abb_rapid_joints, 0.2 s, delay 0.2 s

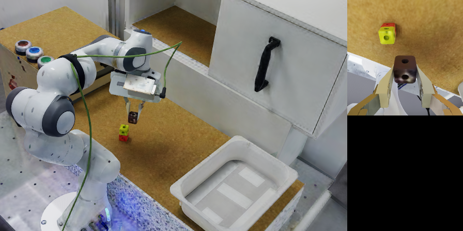R joints 1 -42 11 -147 2 91 23, 259 48 153, -22 -13 -97, 51 -86 -1, 35. Camera -634 -852 1275, 59 47 -66, 67 -74 7
MoveAbsJ [0.9,-42.3,11.0,-146.9,1.6,91.2,23.4], vmax, fine, tool0;
g_MoveTo 34.9;

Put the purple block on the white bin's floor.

MoveAbsJ [-1.4,-42.7,6.7,-145.2,-2.8,89.3,18.5], vmax, fine, tool0;
g_MoveTo 0.0;
